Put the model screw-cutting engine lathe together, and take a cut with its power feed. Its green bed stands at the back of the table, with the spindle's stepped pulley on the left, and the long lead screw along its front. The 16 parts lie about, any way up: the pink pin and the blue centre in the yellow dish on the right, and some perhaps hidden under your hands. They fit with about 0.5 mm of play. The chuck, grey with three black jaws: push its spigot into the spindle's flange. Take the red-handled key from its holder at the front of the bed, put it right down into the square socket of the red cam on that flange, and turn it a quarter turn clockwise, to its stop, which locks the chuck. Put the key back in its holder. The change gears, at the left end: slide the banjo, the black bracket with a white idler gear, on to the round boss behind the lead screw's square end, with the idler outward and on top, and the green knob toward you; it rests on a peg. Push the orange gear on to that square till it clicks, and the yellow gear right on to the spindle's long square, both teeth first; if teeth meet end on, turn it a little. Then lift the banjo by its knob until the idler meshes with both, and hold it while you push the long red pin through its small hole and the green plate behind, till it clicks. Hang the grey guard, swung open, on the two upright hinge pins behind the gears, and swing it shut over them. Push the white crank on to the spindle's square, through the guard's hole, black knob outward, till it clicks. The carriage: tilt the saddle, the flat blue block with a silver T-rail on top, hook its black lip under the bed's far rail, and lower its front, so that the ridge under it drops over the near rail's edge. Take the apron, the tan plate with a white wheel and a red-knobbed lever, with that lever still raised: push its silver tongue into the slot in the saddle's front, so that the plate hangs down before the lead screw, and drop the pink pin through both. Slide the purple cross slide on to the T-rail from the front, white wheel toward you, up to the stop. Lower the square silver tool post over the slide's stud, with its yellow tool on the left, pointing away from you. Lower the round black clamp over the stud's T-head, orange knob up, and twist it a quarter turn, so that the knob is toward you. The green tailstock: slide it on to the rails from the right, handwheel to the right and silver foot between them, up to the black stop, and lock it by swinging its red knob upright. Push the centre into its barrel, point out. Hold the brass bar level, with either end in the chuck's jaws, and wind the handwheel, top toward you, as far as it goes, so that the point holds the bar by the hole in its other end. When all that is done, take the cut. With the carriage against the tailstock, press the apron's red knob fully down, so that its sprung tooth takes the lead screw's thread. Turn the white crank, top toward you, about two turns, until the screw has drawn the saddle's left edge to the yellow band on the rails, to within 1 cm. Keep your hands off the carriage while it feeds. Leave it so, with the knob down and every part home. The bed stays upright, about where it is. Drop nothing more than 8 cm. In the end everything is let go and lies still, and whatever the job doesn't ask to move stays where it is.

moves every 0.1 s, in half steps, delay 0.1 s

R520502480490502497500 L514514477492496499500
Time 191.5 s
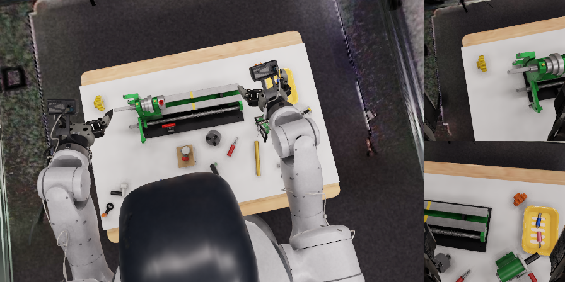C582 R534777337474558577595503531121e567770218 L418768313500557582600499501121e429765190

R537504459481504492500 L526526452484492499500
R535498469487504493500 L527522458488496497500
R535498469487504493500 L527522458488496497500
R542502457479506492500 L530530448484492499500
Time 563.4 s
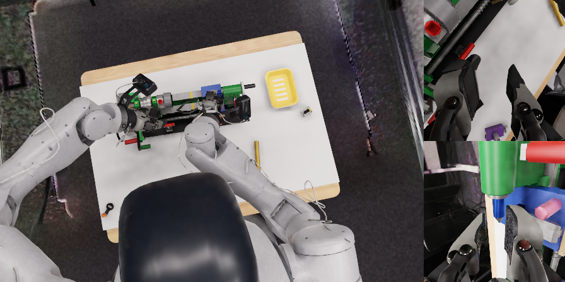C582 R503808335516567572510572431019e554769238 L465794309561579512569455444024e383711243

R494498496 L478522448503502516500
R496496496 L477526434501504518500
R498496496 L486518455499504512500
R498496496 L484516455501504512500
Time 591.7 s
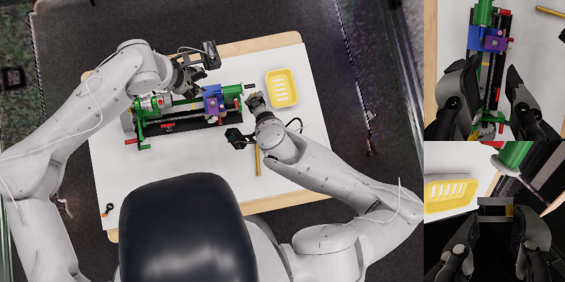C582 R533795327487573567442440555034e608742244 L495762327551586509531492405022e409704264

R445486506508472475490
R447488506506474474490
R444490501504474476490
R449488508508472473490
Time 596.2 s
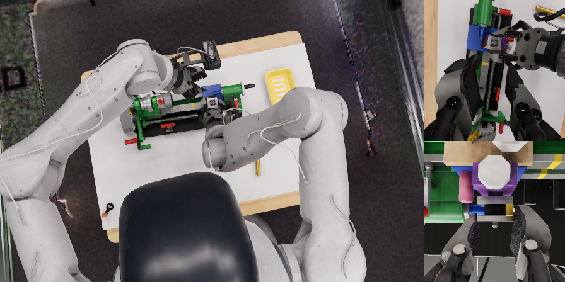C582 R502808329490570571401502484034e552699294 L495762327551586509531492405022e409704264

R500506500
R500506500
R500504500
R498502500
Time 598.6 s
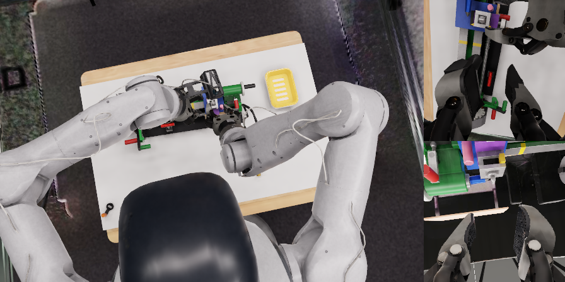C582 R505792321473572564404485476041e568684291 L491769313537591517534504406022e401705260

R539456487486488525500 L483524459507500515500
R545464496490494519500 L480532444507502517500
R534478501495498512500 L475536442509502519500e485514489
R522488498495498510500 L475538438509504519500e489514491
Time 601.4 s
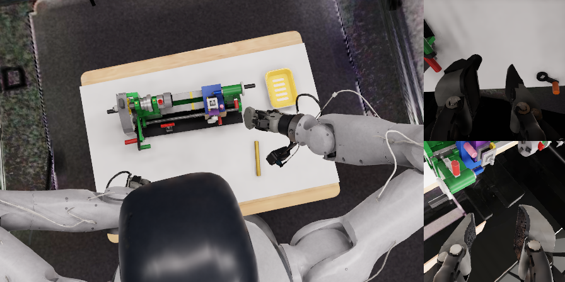C582 R527781312429562535429438466041e604672268 L446809260505597523484524404022e380700242

R514504499498498506500 L453516482492508499500e471492458
R516506501498500504500 L453516482492508499500e471492456
R514504495495496508500 L448520474489514493500
R520506496495496510500 L430524470486514495500
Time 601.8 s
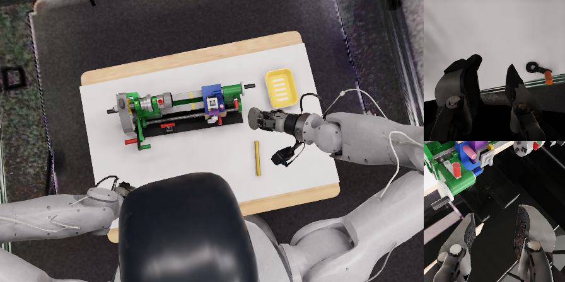C582 R530781312425558531434433466041e606674266 L437813254510598515474517405022e373697233

R514506497498498506500 L451514484492506497500
R514510497496498504500 L453512482490508497500
R512510495493496507500 L446516474485516493500
R516514497495496510500 L432520472485514493500
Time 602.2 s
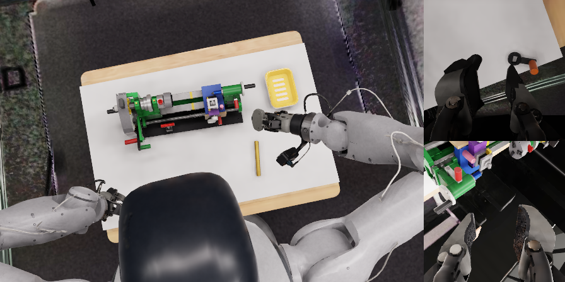C582 R532782311421555527438429466041e607676266 L427817248516599504465509407022e370694225

R516514497495496510500 L432518472487512493500e487492463
R514514497495498508500 L440514473487512493500e490496471
R512510499496498506500 L450512478488510495500
R510508499496498506500 L459510485492508497500
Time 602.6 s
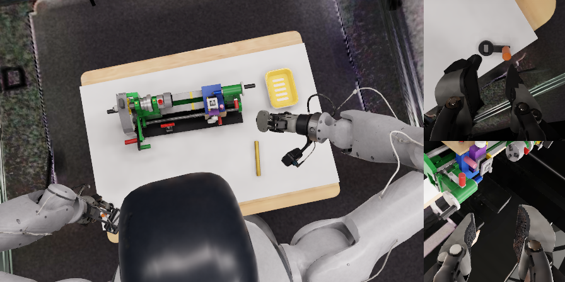C582 R535784310417551523444424467041e609681266 L415820242522597492456502410022e368693219

R506506500e515518489 L473506490496504498500
R506514498498498506500e517532489 L488510497
R508516499495496512500 L498514500
R512520499495496510500 L502516496
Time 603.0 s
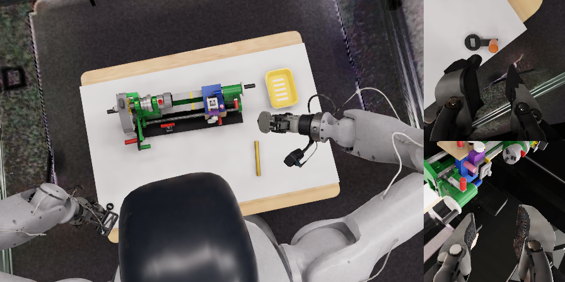C582 R536785309414547520449421468041e611685265 L411822241523597489454501411022e368693219

R510520499496498506500 L502512498
R508518499496498506500e513534489 L500510498
R506516498496496506500e517536485 L500510500
R508512503497500508500 L500512498
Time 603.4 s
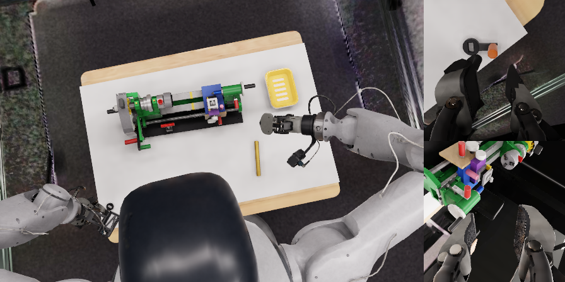C582 R537789309411544515454417469041e611691266 L412824240523597488453501411022e368694221

R508512501498500506500 L502510500
R506510500 L500506500
R502504500e507510493
Re507506491
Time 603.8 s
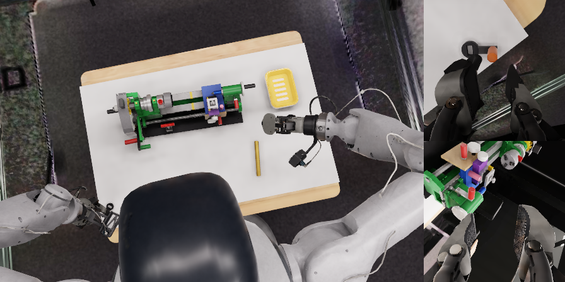C582 R538791309410541514456415470041e612694266 L412826240523597488453500411022e369695222

hold
hold
hold
L502506500
L502512500
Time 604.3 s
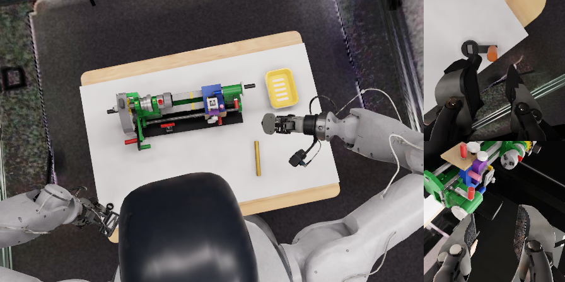C582 R538791309410541515456415470041e613695265 L412826240523597489454501411022e369695223

L502514500
L502514500
L502514500
L502514500
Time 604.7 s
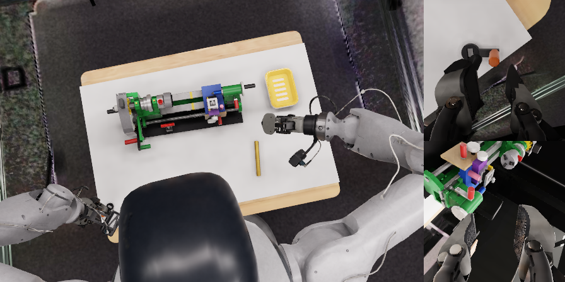C582 R538791309410541515456415470041e613695265 L413828240523597489454501411022e370697225

L502514500
L502512498
L502512498
L502514498
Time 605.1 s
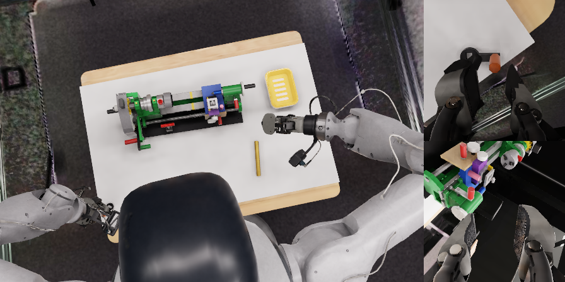C582 R538791309410541515456415470041e613695265 L413831240523597489454501411022e370699227

L502514498
L502508498
L502508498
L502510498
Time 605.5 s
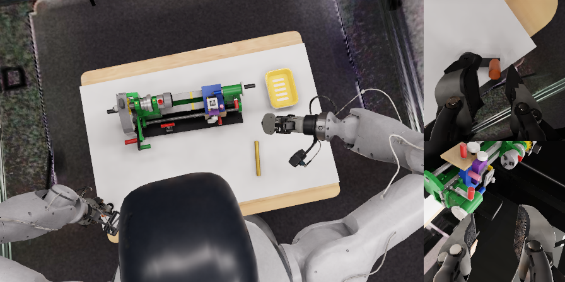C582 R538791309410541515456415470041e613695265 L414833240523597489454501411022e371701228

L502512498
L502510498
L500506498
hold
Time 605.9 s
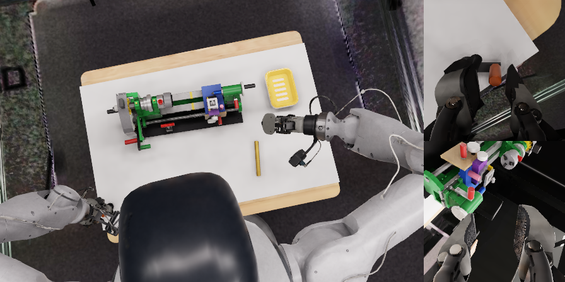C582 R538791309410541515456415470041e613695265 L414835240523597488454501411022e372702229

hold
hold
L500500502500500502478
L500500502500500502478
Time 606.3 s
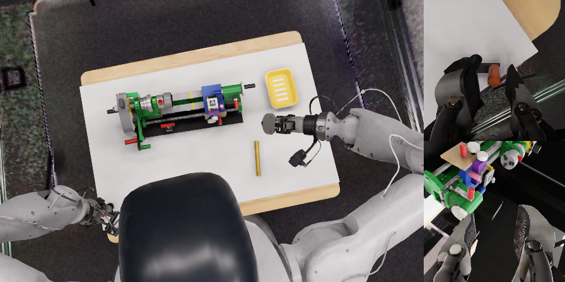C582 R538791309410541515456415470041e613695265 L414835240523597489454500411017e372702229

L502498500500500500489
L500498498500500500489
L500500498500500500489
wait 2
L500484498
L500470498
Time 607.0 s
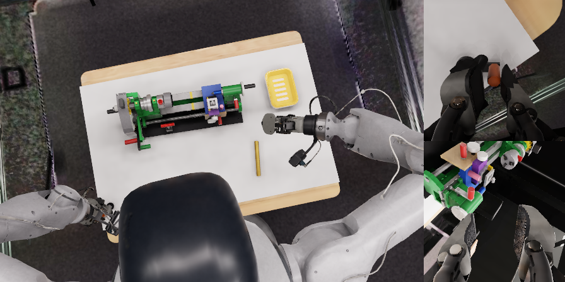C582 R538791309410541515456415470041e613695265 L414835240522597489454500411012e372702229

L500462502
L500462502
L500476502
L500492502
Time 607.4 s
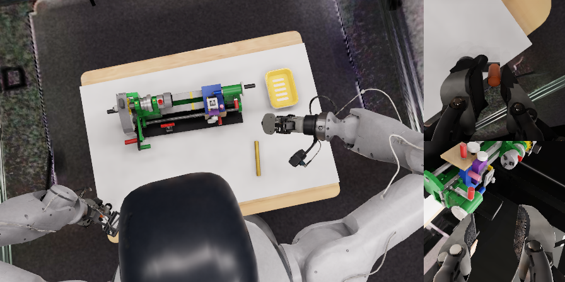C582 R538791309410541515456415470041e613695265 L414829240522597489454500411012e370698225

hold
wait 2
L516484521504496494490
L533470543509490487490
L542464558511486483490
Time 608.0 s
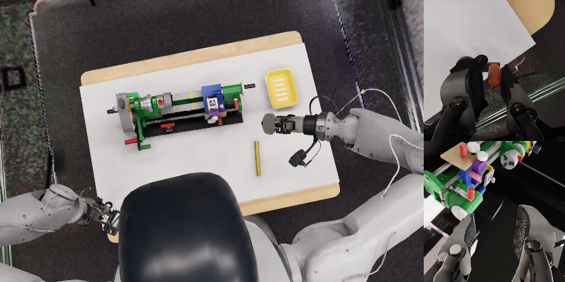C582 R538791309410541515456415470041e613695265 L416826242525596491456503410012e369697224

L527476538507490491490
L529478538507488491490
L538472547509482487490
L542468556511480487490
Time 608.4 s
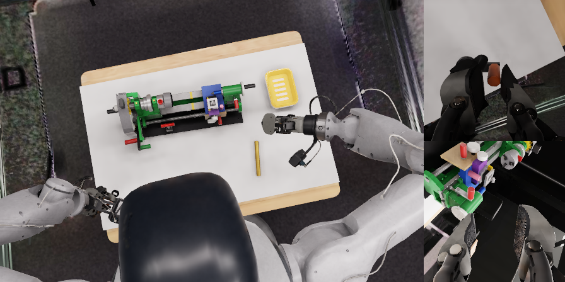C582 R538791309410541515456415470041e613695265 L423821251534594499465512407012e369696222

L542470554513478489490
L546470554513476489490
L539476539509480489490
L541476539509478491490
